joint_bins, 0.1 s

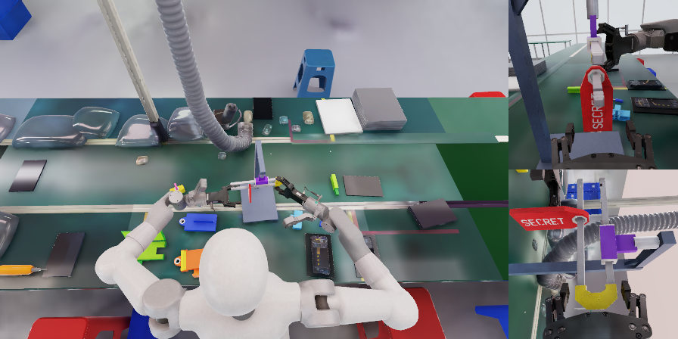R joints 1 68 -12 -113 -23 -24 0, 466 -156 267, 64 76 -1, 2 1 100, 70. L joints -58 45 78 -77 -71 -16 -54, 460 21 189, 9 -100 1, -100 -9 0, 69. Camera -97 -16 1244, 55 -3 -84, -4 -100 2

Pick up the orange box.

116 136 136 126 130 127 121 255 128 134 129 121 130 130 130 233
